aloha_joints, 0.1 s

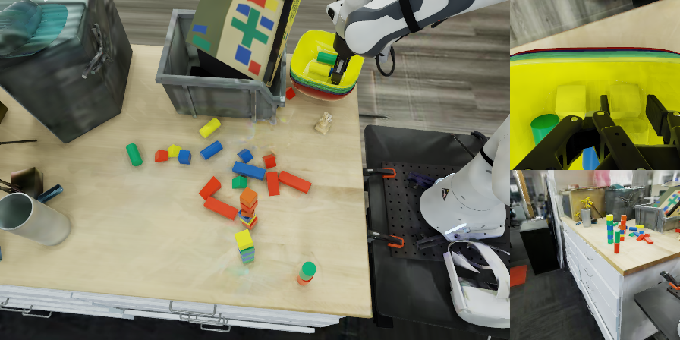R joints -26 -2 -21 -143 -1 141 -30, 319 -340 79, 0 0 -100, 31 95 0, 42. Camera 508 364 824, 4 -45 -89, -100 -8 0
[-0.454, -0.038, -0.367, -2.498, -0.010, 2.469, -0.524, 0.47]

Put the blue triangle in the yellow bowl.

[-0.445, -0.046, -0.374, -2.505, -0.016, 2.468, -0.516, 0.47]
